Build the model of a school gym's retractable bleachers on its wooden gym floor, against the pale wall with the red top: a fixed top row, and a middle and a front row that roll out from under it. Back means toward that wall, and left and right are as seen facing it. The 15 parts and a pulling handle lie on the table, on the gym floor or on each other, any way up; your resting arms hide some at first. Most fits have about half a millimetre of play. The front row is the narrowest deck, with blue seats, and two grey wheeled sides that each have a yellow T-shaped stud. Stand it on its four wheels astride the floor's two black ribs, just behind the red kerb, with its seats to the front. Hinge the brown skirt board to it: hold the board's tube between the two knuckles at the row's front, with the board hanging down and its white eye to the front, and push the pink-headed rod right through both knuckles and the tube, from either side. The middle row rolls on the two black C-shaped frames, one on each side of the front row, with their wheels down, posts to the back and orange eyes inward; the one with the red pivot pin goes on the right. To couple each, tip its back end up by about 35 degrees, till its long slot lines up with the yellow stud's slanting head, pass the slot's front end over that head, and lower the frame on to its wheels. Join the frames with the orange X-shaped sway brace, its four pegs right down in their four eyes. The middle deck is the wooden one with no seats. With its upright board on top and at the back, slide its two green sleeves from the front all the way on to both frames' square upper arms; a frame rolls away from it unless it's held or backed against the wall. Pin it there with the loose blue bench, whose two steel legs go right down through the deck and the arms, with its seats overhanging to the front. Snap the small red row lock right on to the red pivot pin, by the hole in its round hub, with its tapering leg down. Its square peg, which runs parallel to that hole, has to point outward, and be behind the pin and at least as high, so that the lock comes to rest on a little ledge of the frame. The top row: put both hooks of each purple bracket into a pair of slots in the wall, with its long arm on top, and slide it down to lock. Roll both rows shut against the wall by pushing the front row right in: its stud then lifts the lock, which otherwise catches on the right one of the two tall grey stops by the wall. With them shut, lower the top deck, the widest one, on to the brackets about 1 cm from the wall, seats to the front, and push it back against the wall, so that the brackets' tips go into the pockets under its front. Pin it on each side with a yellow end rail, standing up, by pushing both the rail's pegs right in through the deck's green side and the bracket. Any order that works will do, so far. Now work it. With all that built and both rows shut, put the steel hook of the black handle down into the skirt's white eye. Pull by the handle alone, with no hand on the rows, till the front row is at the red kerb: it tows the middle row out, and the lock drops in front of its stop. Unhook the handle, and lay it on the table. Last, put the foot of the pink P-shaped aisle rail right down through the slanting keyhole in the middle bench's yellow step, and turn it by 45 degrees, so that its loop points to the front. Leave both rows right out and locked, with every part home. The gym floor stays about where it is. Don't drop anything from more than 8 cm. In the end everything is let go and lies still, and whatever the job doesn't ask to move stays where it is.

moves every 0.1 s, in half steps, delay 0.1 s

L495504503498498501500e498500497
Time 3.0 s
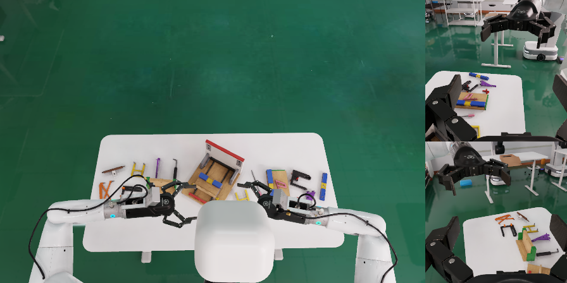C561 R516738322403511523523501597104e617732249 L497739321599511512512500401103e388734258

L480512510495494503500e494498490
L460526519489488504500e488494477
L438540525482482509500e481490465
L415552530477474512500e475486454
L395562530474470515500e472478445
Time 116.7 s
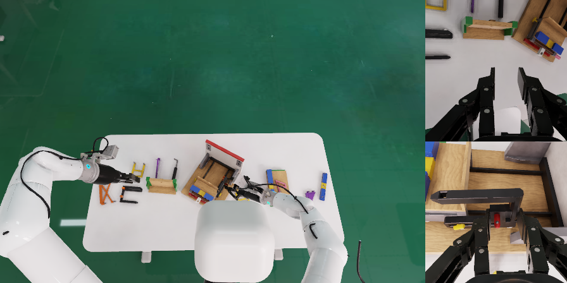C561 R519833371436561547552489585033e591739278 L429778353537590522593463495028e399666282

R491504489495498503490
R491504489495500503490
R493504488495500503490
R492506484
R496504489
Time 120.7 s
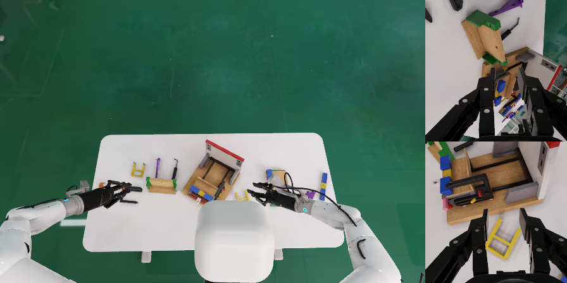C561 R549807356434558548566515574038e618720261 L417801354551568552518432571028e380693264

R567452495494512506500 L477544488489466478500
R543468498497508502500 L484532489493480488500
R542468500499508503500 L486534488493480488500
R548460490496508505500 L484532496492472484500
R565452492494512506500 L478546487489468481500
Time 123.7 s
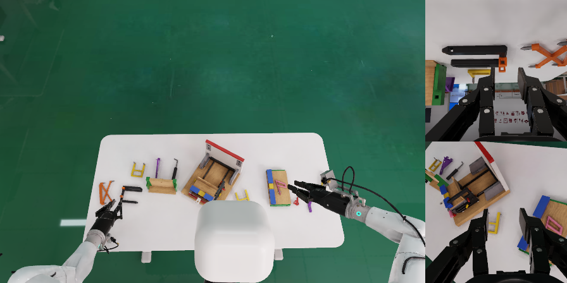C561 R583781350439556556578535552038e627706249 L395839352506563577400499509028e381721256

L505500501
L504500500
L503500501
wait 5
L505516520497500499494
L507532540497500499494
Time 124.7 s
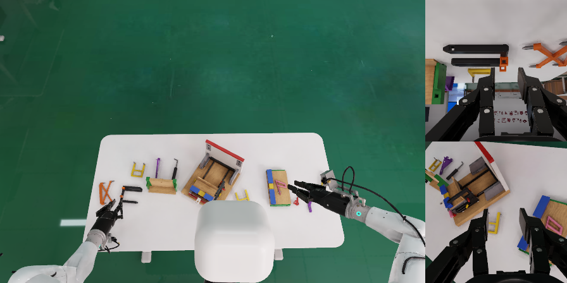C561 R583781350439556556578535552038e627706249 L395841354506564577400499508025e382722258

L512528544
L515524533
L510520520
L507516512
L505514509
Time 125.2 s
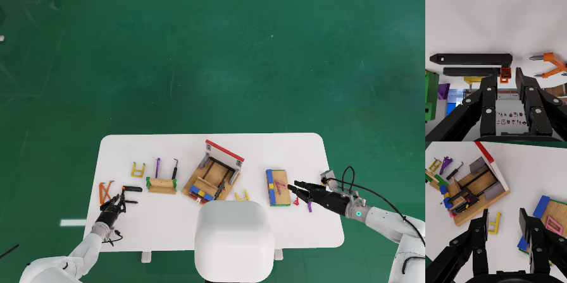C561 R583781350439556556578535552038e627706249 L396846360506564577400499509023e386727262

L504512507
L503508505
L503506501
L500504500498500501477
L500502500498500501477
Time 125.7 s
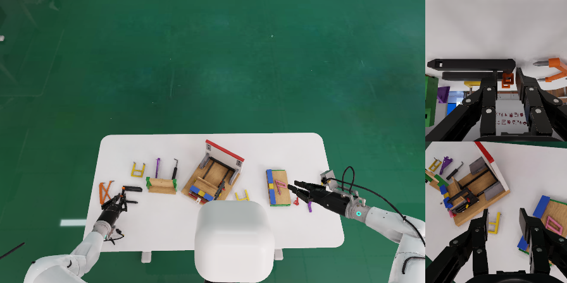C561 R583781350439556556578535552038e627706249 L397847362506564577400499509012e387729263

L502502499499500498488
L501502497500500500489
L499502498501502502489
hold
L500488500
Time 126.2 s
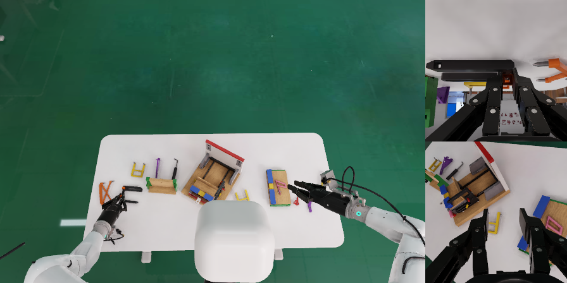C561 R583781350439556556578535552038e627706249 L397847362506564577400499509012e386728263

L500476500
L493456504
L490446506
L488460507
L488480507
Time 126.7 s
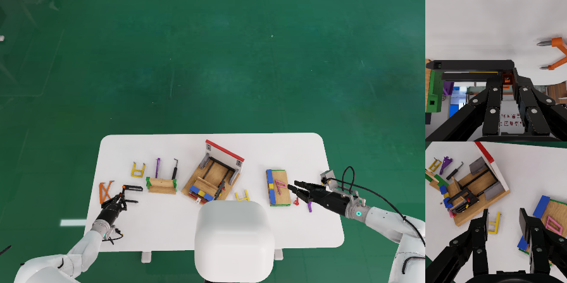C561 R583781350439556556578535552038e627706249 L398840361507564576400499510012e384723262

L493494504
L495496503
L495496503
L495496503
L497498502
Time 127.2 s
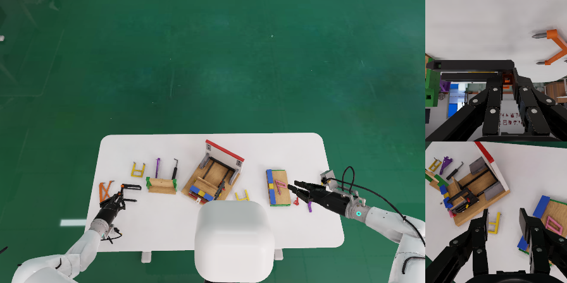C561 R583781350439556556578535552038e627706249 L397840361507564576400499509012e383721261

hold
hold
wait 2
R484506500498500504500 L500484500495498496490
R468510501493500509500 L500470500490496492490
R443518499492498510500 L507446508487498489490
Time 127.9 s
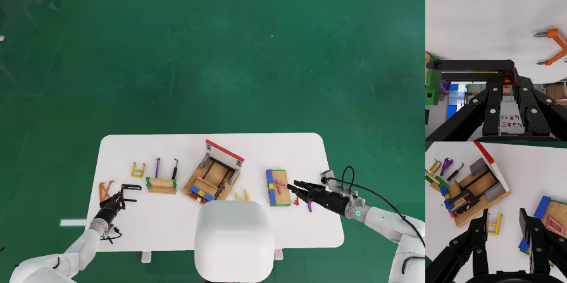C561 R581781351438555555578538550038e626707249 L398837361508567574400503508012e382717261

R430522500493498509500 L517432513484500489490
R427524499493498509500 L528424523486502488490
R431526497492498507500 L538424529488504488490
R427526499494498506500 L548434525490510492490
R426524497495498508500 L557438524490512494490
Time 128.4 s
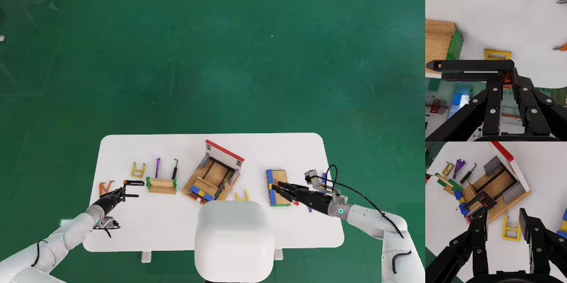C561 R564786351433554552575545549038e625709250 L406824363517576563402513511012e378704260

R456516496496498505500 L535460516495508496490
R454518497496498505500 L542462517497512499490e501492506
R440520501496500505500 L548468502490514499490
R424524497494498506500 L561466496489522502490
R426524497494498506500 L567458507491520501490
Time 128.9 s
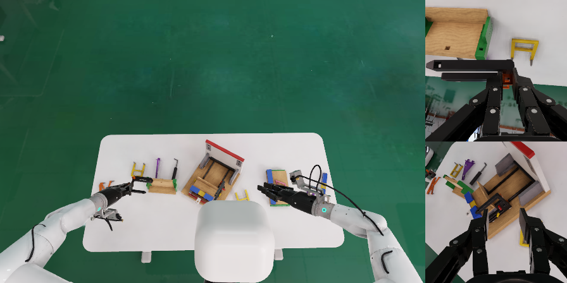C561 R548791352431552550572551546038e624713253 L419814364526581553404516523012e380698265

R427522499495498508500 L568464501491524505490
R425524496495498508500 L569462503493528509490
R425524496494498506500 L568462501494530513490
R424524497494498506500 L571462502493532516490
R423520499495498508500 L568466501495534519490
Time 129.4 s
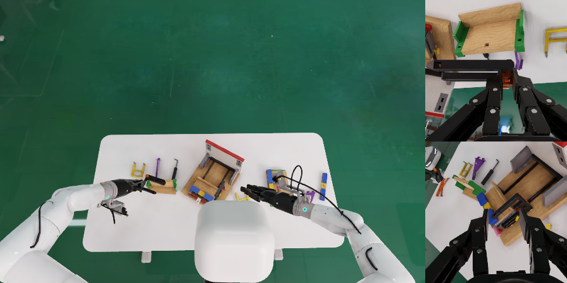C561 R533795352428551548569557544038e621717257 L433807363529586541410511542012e386692274

R422522498495498508500 L562470503496536521490
R422522495495498508500 L557476501495536524490
R421522496495496508500 L556478504497534525490
R424522497495498508500 L553484503498534527490
R423522499495498508500 L550486503499534526490
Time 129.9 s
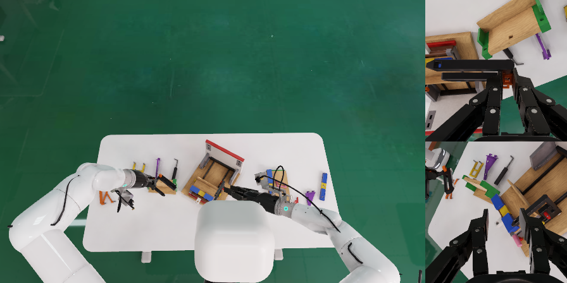C561 R516800353425548546566562543038e615723263 L446802363521593530425495566012e399684289

R424522497492498507500 L547490500499534526490
R422522498492498507500 L545494501500532528490
R423518499495498508500 L545498501501532530490
R423520499495498508500 L545502501500534528490
R422520498495498508500 L545508497500534528490
